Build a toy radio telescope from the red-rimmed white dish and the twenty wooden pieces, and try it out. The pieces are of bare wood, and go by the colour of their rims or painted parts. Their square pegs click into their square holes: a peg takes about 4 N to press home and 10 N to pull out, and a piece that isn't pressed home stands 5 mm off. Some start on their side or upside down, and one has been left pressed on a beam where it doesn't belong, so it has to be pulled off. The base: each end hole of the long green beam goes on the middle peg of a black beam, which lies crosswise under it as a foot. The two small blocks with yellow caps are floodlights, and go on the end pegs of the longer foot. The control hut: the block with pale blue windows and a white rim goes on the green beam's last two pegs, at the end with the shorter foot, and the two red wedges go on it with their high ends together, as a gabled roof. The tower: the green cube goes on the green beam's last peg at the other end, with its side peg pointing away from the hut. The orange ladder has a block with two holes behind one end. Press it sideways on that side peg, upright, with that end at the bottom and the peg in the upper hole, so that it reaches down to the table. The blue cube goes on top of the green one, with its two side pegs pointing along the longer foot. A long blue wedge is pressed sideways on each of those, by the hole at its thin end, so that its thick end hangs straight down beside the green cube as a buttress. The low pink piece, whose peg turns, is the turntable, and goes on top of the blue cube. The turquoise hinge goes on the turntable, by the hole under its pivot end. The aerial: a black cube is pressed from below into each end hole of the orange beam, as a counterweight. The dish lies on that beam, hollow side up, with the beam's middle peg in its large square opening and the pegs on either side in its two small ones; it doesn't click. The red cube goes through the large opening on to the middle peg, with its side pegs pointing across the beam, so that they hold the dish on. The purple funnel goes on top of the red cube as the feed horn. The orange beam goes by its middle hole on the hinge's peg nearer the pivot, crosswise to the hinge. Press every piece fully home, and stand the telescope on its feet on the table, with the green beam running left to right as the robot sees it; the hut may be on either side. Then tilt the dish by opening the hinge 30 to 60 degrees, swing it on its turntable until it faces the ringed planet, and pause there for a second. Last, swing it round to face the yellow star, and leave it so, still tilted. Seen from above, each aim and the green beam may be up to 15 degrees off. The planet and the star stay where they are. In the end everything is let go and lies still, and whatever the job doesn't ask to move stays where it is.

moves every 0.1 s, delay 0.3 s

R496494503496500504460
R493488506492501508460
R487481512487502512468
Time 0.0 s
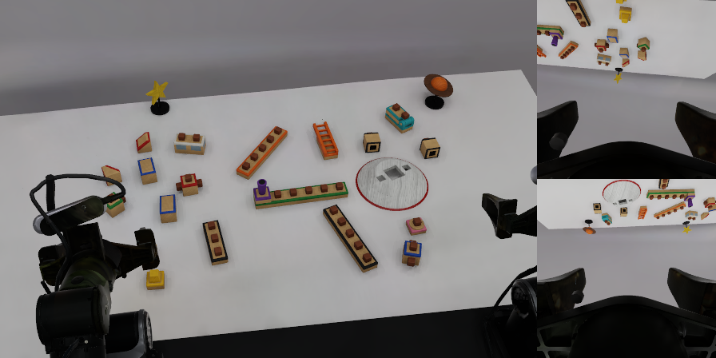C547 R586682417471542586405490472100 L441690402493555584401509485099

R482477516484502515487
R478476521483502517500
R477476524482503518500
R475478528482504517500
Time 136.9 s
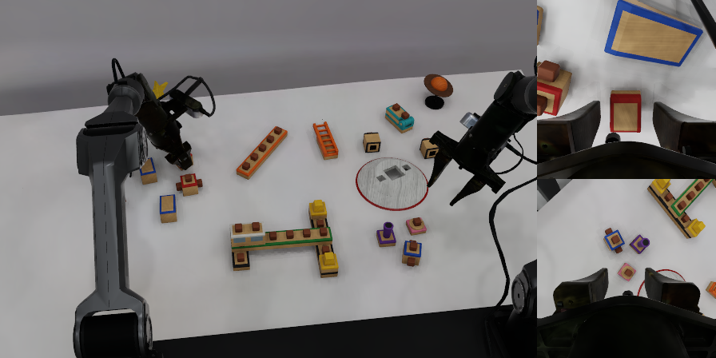C547 R574726457462592492426475562044 L450757507528594517441502581053

L503503504
L503501504
L503501503
L503501503
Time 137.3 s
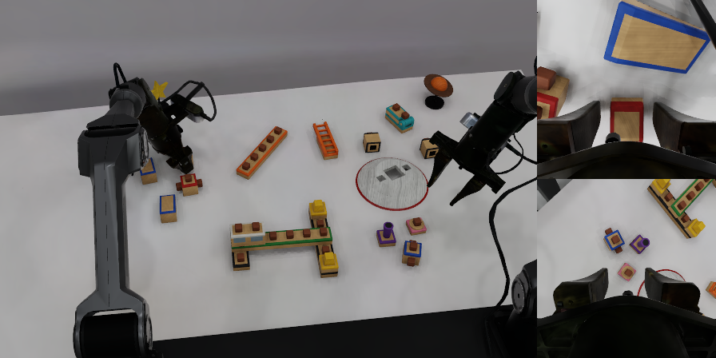C547 R574726457462592492426475562044 L450759507528595517441503581053

L503500503
L503501502
L502501501
hold
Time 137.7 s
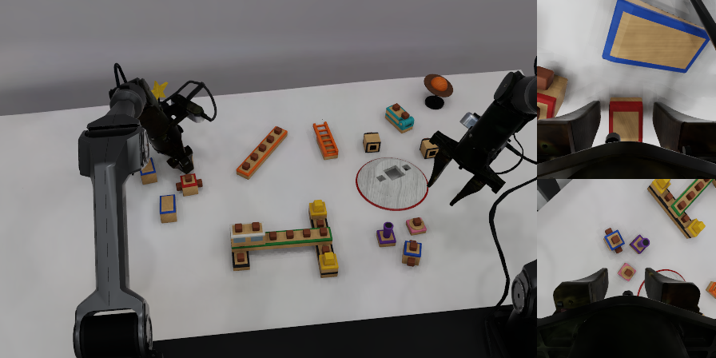C547 R574726457462592492426475562044 L450759508528594518441502581053

hold
hold
hold
L499501499500500500460
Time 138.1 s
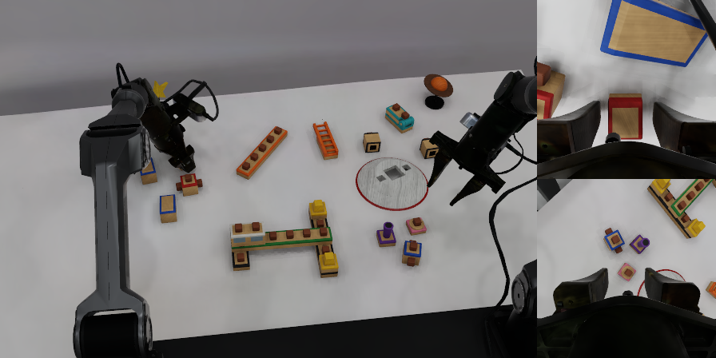C547 R574726457462592492426475562044 L451759509527594519442501581053

L499501499500500500460
L500501499500500500460
L500500500500500500470
L499500500500500500470
L500500500500500500470
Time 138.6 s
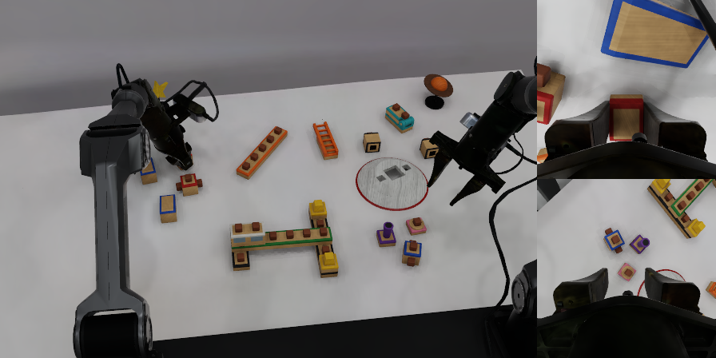C547 R574726457462592492426475562044 L451760508527594519442501581031

L500485499
L500471499
L508461484500504500490
L516456469499508500490
L521465460499510500490
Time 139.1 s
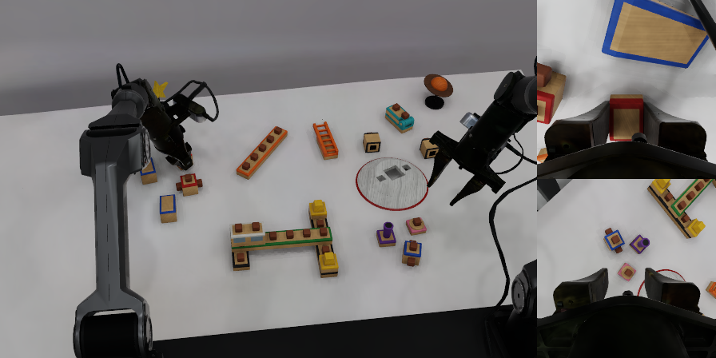C547 R574726457462592492426475562044 L451758509527594519442500581031

L524476460500512500490
L523483462501511500490
L515489476502507500490
L515488477502507500490
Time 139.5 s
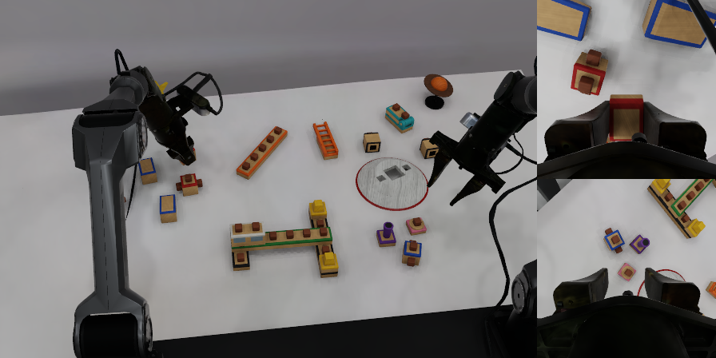C547 R574726457462592492426475562044 L456746497529594515449502586031

L516487474502508500490
L520486467501510500490
L516488477501507500490
L516488477502507500490
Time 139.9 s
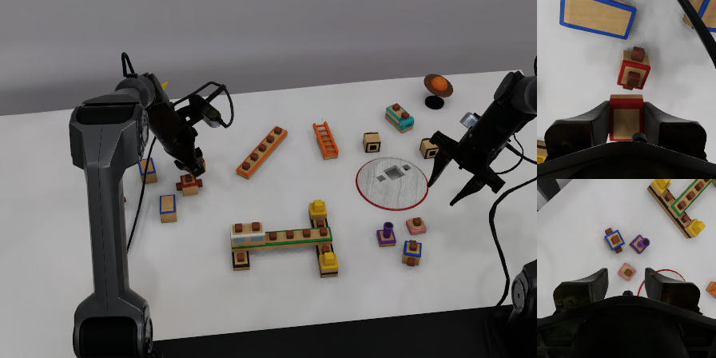C547 R574726457462592492426475562044 L461744487531594512457502590031

L516488473502508500490
L519487466501510500490
L515489476501507500490
L516489476501507500490
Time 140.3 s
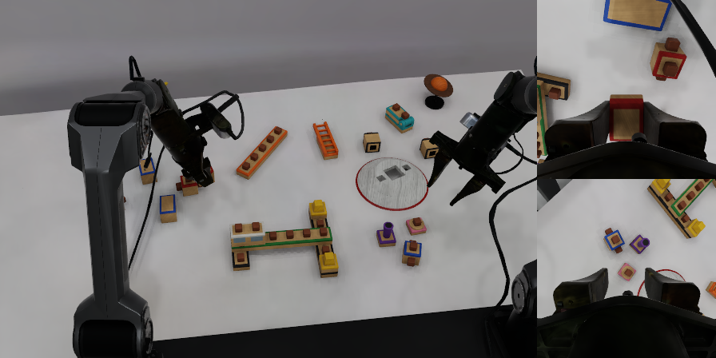C547 R574726457462592492426475562044 L466740477531594510465502594031

L517488473501508500490
L520487466501510500490
L515490476501508500490
L515490476501507500490
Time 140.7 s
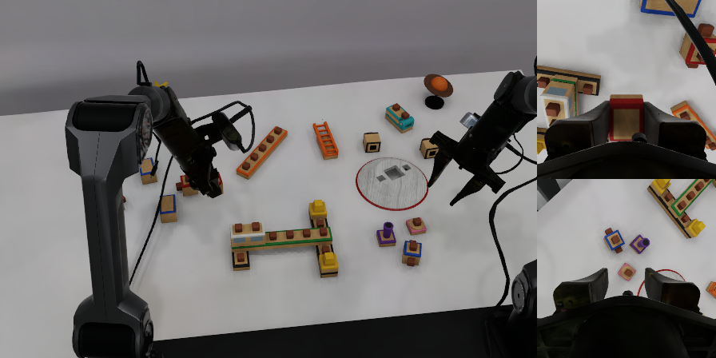C547 R574726457462592492426475562044 L472738468532594507473502596031

L515491475501507500490
L516491473501507500490
L514492476501507500490
L510493485501505500490
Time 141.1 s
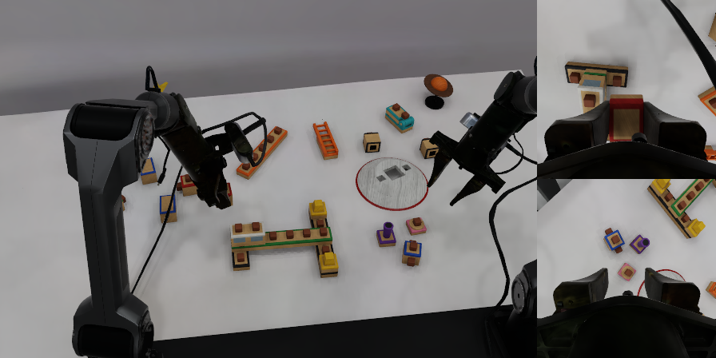C547 R574726457462592492426475562044 L477735459532595504482502598031

L507500491501503499490
L505506496
L504509497
L504509498
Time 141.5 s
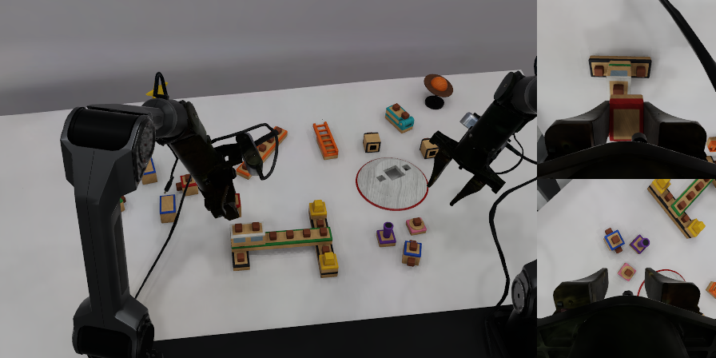C547 R574726457462592492426475562044 L480733452533595503488501599031

L503509497500501500490
L503510497
L503510497
L503509497499502500490
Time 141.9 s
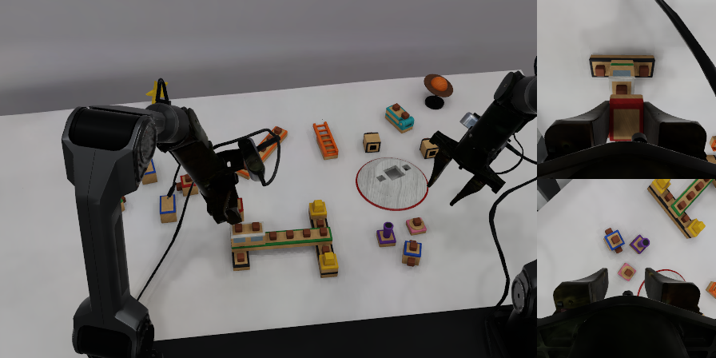C547 R574726457462592492426475562044 L481736452533594504489500599031

L502506498
L502504498
L501502499
L501501499
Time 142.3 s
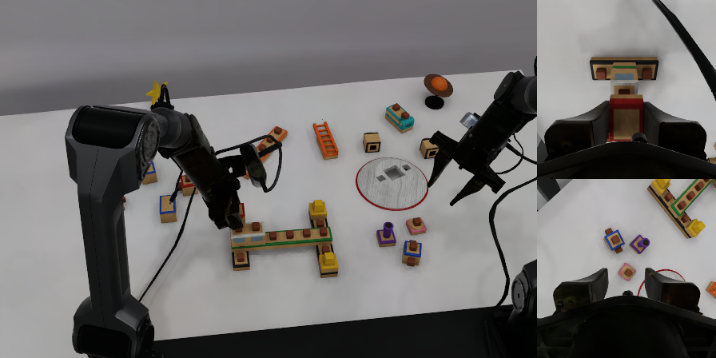C547 R574726457462592492426475562044 L482738451533594503490500599031

L501501499
L501501499
L501501499
hold
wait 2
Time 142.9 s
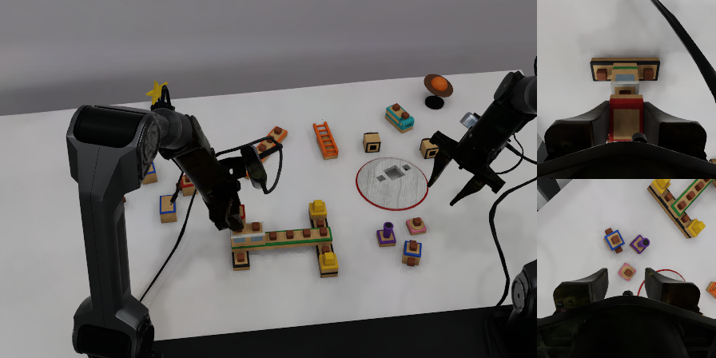C547 R574726457462592492426475562044 L482739451533594503490501600031

hold
L501502501
L502504500500499500490
L501504500
L501503500
L500502500
L499502499
L499503499
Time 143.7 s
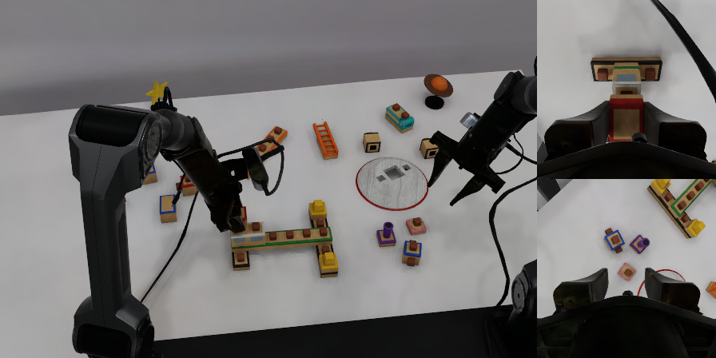C547 R574726457462592492426475562044 L483740451533594502490501599031

L499503499
L499504499
L499504498
L499504498
L499504498
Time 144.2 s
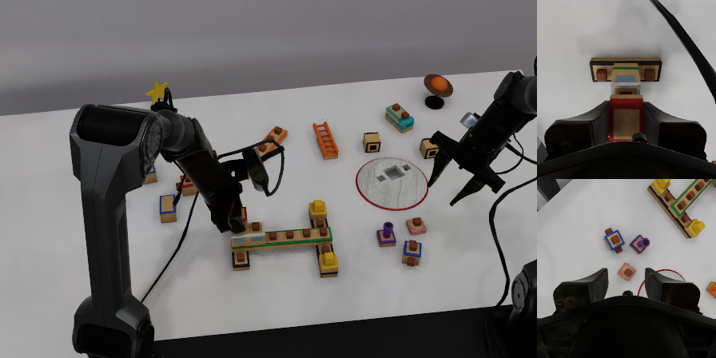C547 R574726457462592492426475562044 L483740451533594503490501599031

L499503498
L499502498
hold
L499501498
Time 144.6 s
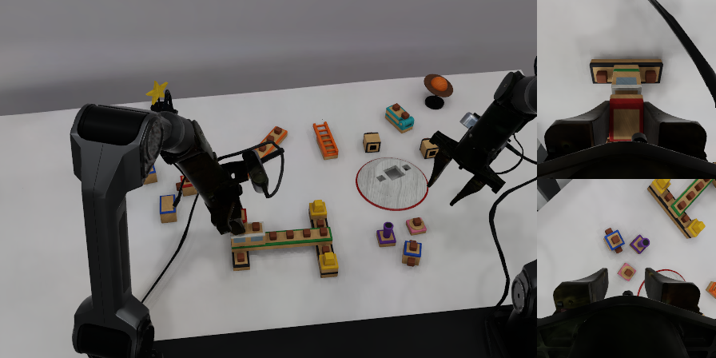C547 R574726457462592492426475562044 L483741450533594503490501599031

L499501498
hold
hold
hold
L500502501
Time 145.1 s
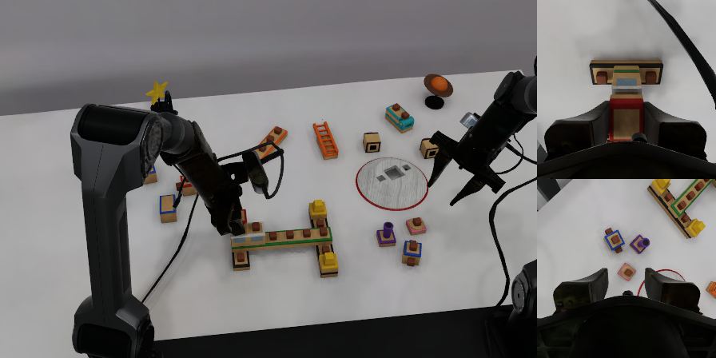C547 R574726457462592492426475562044 L483742450533594503490501599031

L500504502
L498513497497500502490
L496521491495501502490
L496523488494499503490
L495524486493498503490
L495522486493502503490
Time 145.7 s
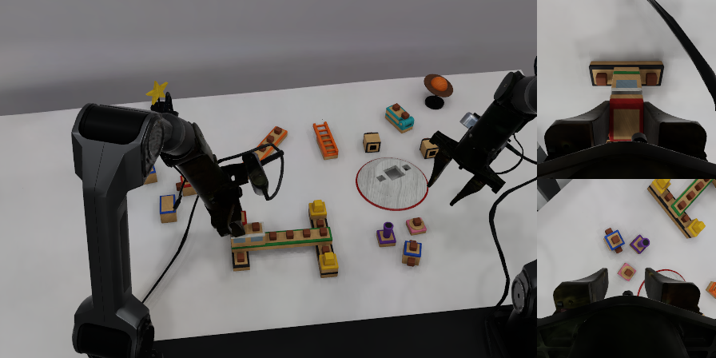C547 R574726457462592492426475562044 L483743450533594502489501599031

L495521486494506503490
L497514491496503502490
L499507496498500501490
L500501500499499501490
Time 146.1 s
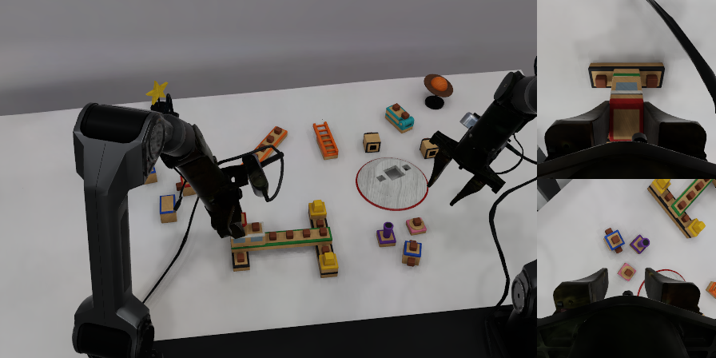C547 R574726457462592492426475562044 L483744450533594502490501599031

L501495502500499500490
L501496502
L501497502
L500497502
L500497502
L501497502
L501497502
L500497502
L500498502
L501498502
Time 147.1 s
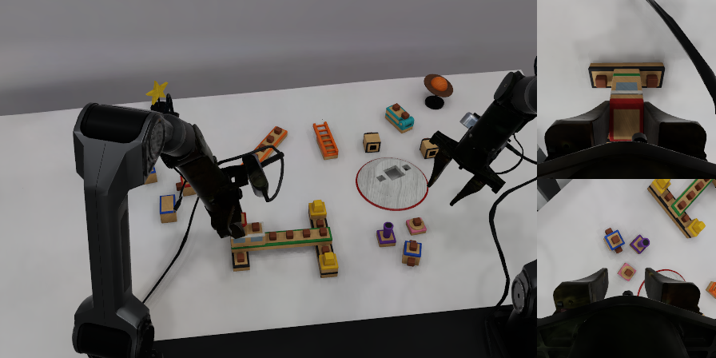C547 R574726457462592492426475562044 L483744450533594502490501599031

L501498501
L501498501
hold
L501499501501500500514
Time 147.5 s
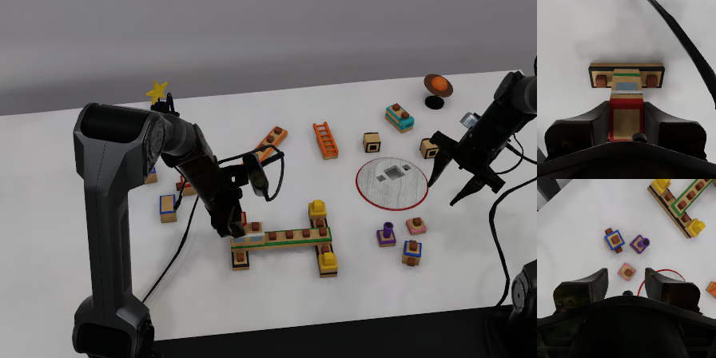C547 R574726457462592492426475562044 L482743451533595502490501599031

L500499501501500500514
L500499501501500500512
hold
hold
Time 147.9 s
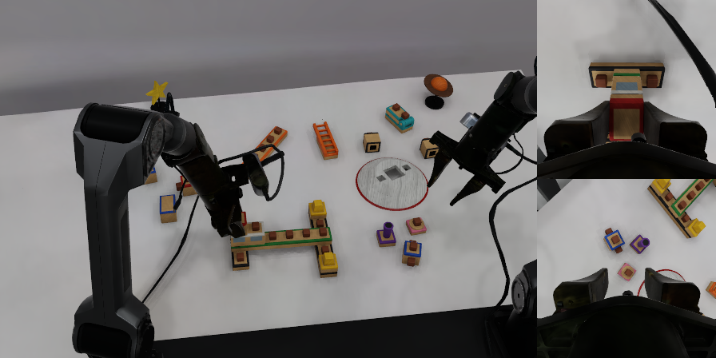C547 R574726457462592492426475562044 L483743451533594502489501599042

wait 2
L499494500
L498487500
L494475501500499500500
L490467500499498500500
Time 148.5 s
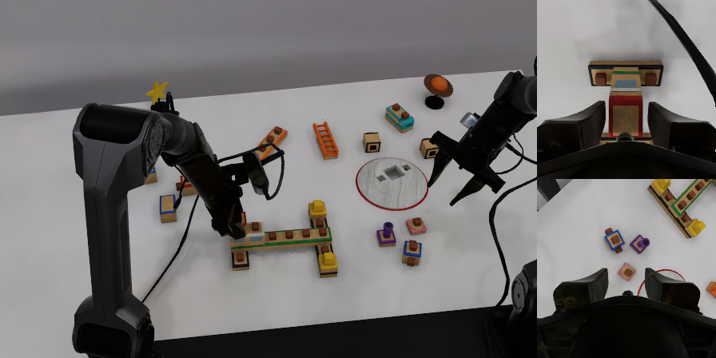C547 R574726457462592492426475562044 L483742451533594503489501599043

L481476505498490500500
L474488510498483500500
L470500515498477500500
L469505517499475499500
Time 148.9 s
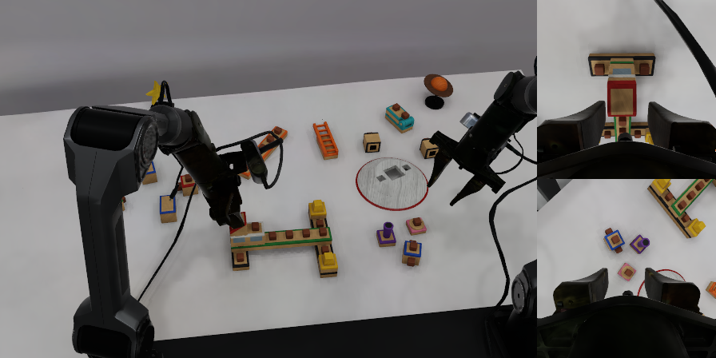C547 R574726457462592492426475562044 L481733452533594506487499599043

L469507518499474500500
L468509518499474500500
L468510517499474500500
L468512517499474500500
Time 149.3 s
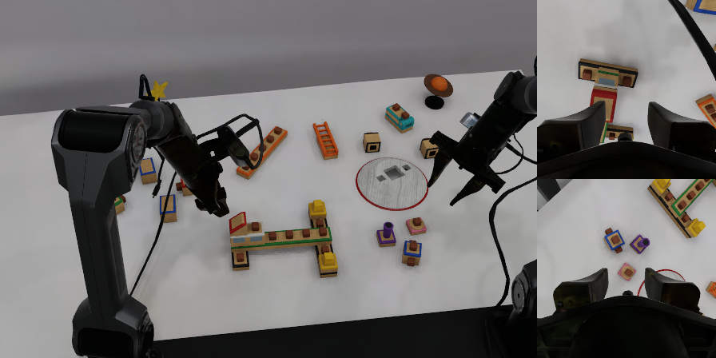C547 R574726457462592492426475562044 L472733457531594513462500593043

L468513517499474500500
L467513516498474500500
L467512517499474500500
L467511518499474500500
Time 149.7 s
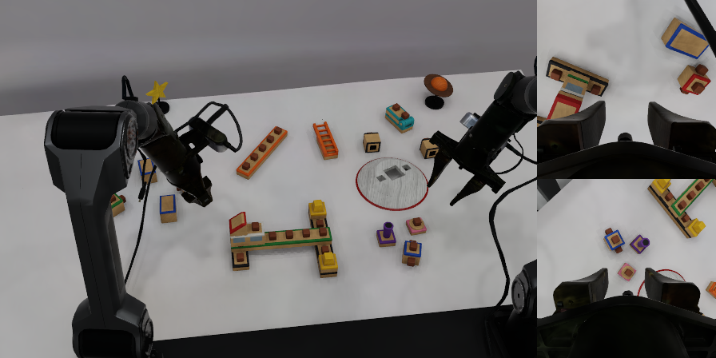C547 R574726457462592492426475562044 L463735464527594522438500578043

L467510521500474500500
L467509521500474500500
L467509521500474500500
L467509521501474500500
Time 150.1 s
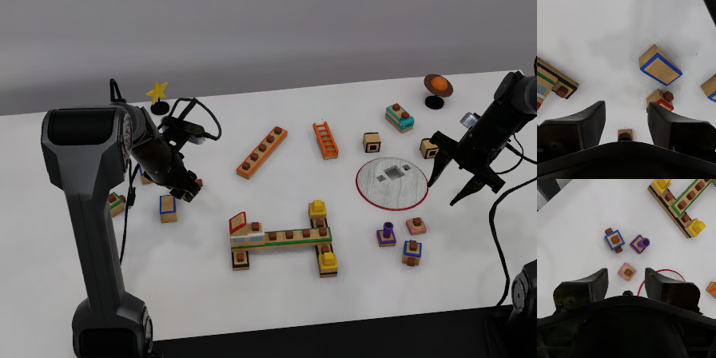C547 R574726457462592492426475562044 L454738469521594527418501558043

L466509521501474500500
L466509521501474500500
L466509521500474500500
L466508520500474500500
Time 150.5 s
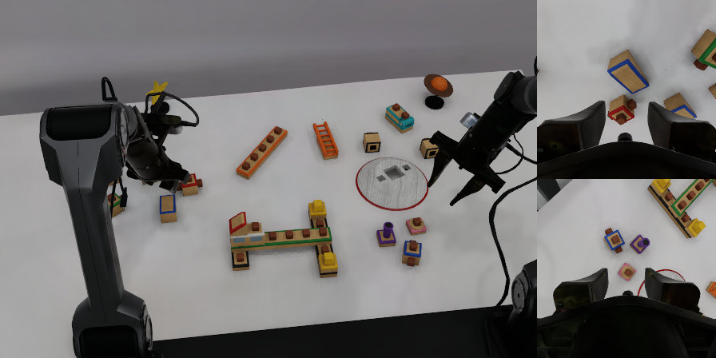C547 R574726457462592492426475562044 L444740475512594531406502533043

L466508520501474500500
L467509519501474500500
L467509519500474500500
L467509519500475500500
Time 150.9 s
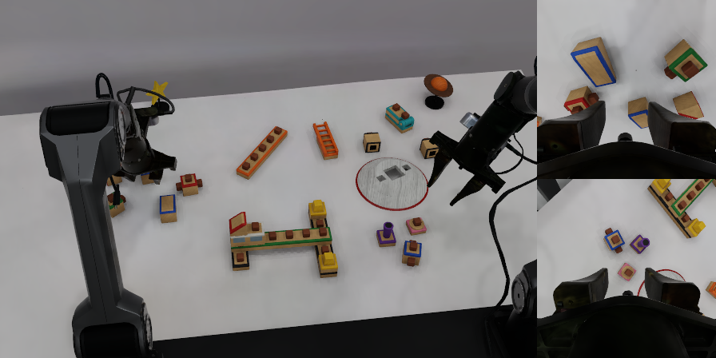C547 R574726457462592492426475562044 L435742481503594533400502505043

L476507511499482500500
L478507508499484500500
L480508507498485500500
L480508507499485500500
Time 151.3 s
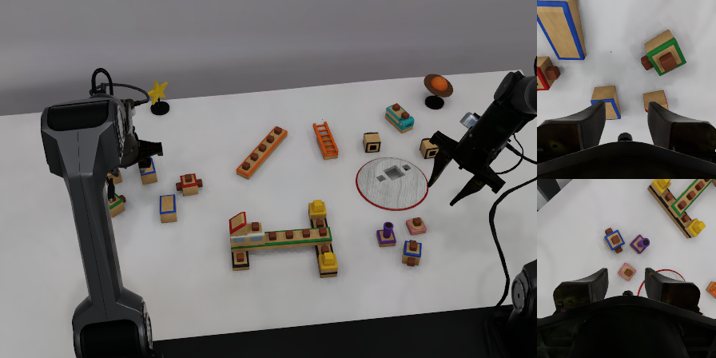C547 R574726457462592492426475562044 L426744488494594535402502478043

L483507504499489500500
L487509502498492500500
L489510502498494501500
L490511502498495501500
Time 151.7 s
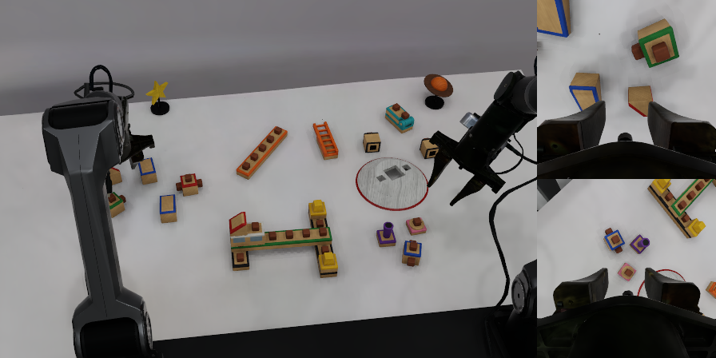C547 R574726457462592492426475562044 L421745491489594533407502465043

L491511501499495501500
L491511501499496500500
L491510501499496500500
L492508501499497500500
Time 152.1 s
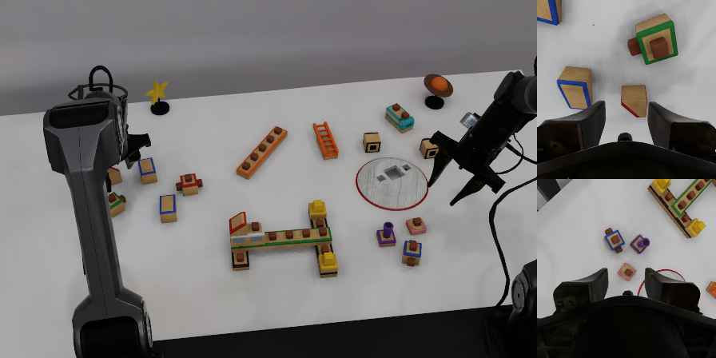C547 R574726457462592492426475562044 L419748492487594532409501460043

L494506500
L495504499
L495503499
L495503499
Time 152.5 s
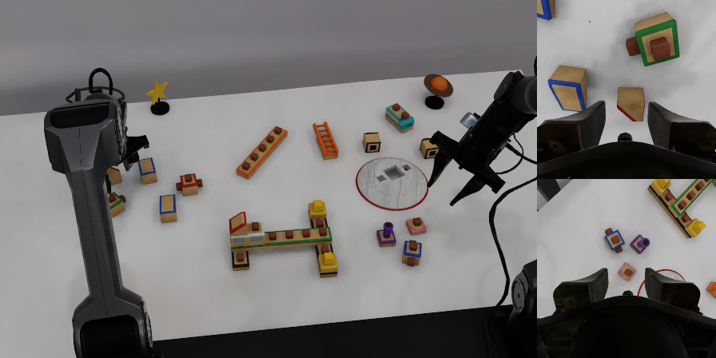C547 R574726457462592492426475562044 L418750493487594531410502457043

L495503499
L496503498
L497502498
hold
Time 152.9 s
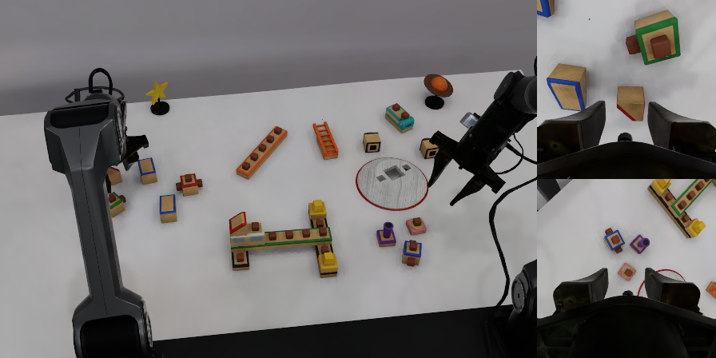C547 R574726457462592492426475562044 L418750493486594531410502457043

hold
hold
hold
L500507501500500500511
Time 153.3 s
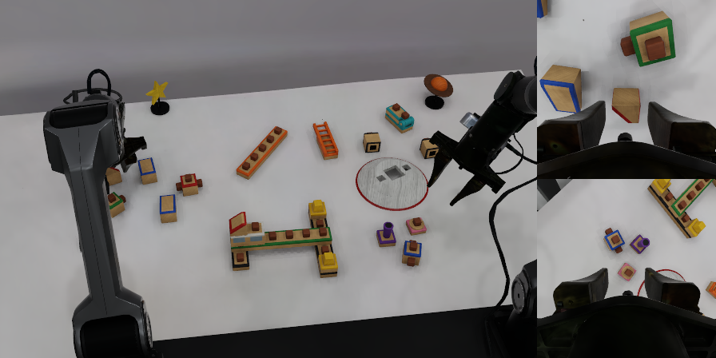C547 R574726457462592492426475562044 L417750493486594531410501456043

L499512502500500500511
L499515503500500500507
L499510504
L499507506
L499506507503500500500
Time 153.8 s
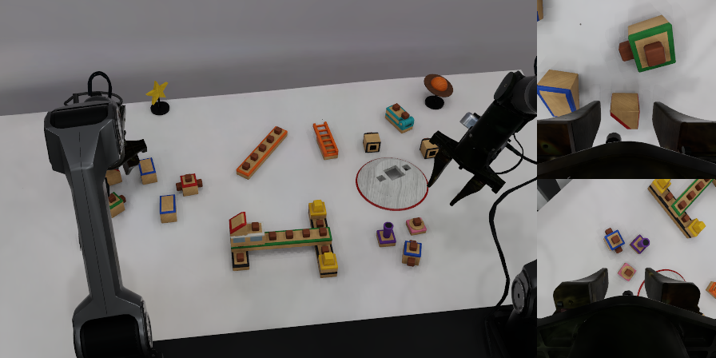C547 R574726457462592492426475562044 L417754492486595528410500456053

L500506507503500500500
L500506507
L500506506
L500506507
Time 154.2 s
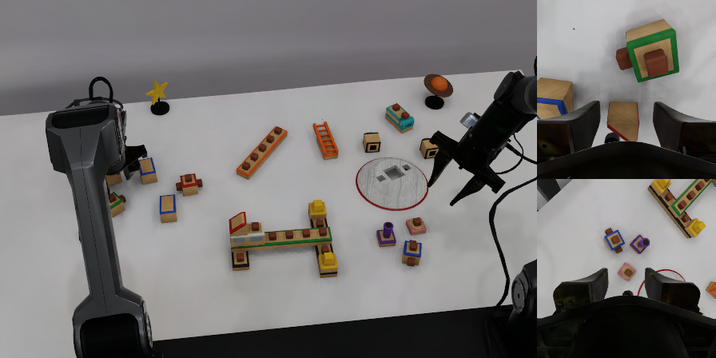C547 R574726457462592492426475562044 L416757492486595528410500456054

L500503506
L500501505
L500498505
L500498505
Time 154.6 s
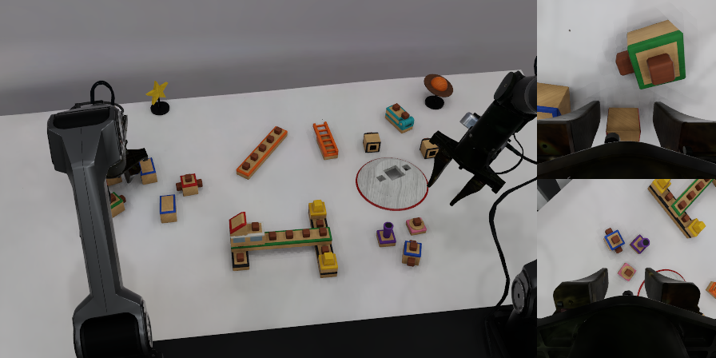C547 R574726457462592492426475562044 L416759493486595528410500456054

L500498505
L500498505
L501499504
L500499503
hold
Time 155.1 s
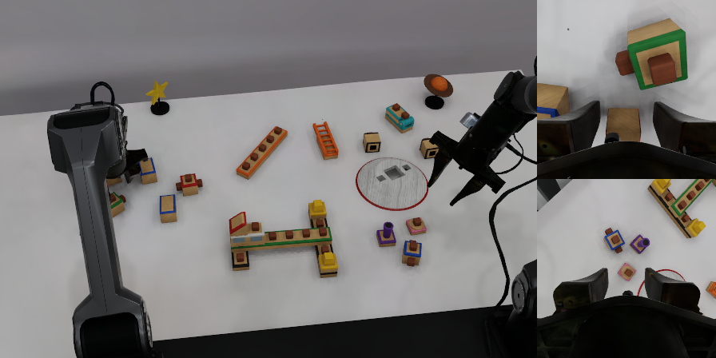C547 R574726457462592492426475562044 L416759493486595529410500456054

hold
hold
hold
L500500499500500500460
